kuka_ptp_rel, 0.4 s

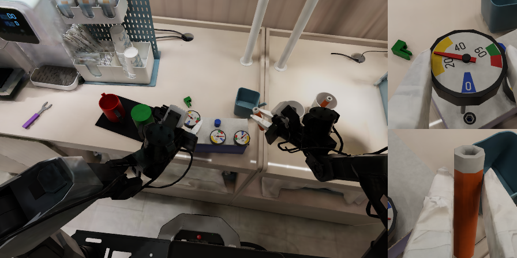R joints 15 116 -46 -46 26 -26, 445 -130 159, 66 64 -40, 74 -65 18, 18. L joints -41 104 -41 -46 17 -5, 374 69 215, 85 -38 -36, -40 -91 0, 50. Camera 69 30 762, 45 4 -89, 10 -100 0

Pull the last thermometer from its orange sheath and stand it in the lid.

R: GRIP(0.0)
L: PTP_REL {A1 -0.65, A2 0.59, A3 0.31, A4 -0.66, A5 0.64, A6 -0.21}
L: GRIP(8.7)
